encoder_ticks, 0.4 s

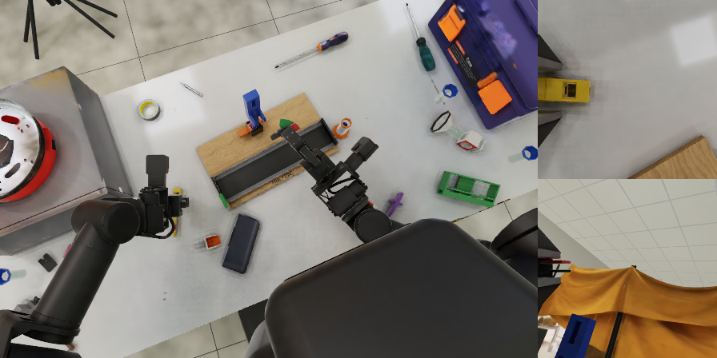R joints 19 -24 35 -106 -87 -22 37, 350 -71 256, 82 42 39, 45 -5 -89, 18. L joints -24 54 -50 -100 82 57 34, 348 259 23, 21 -6 -98, -34 -94 -2, 38. Camera 158 49 893, 18 -7 -98, -36 -93 0
2268,1780,2443,846,1061,1803,2472,18,1780,2660,1481,905,2984,2698,2430,38

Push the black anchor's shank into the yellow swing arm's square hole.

2268,1780,2443,846,1061,1803,2473,0,1804,2712,1503,833,3024,2681,2458,38
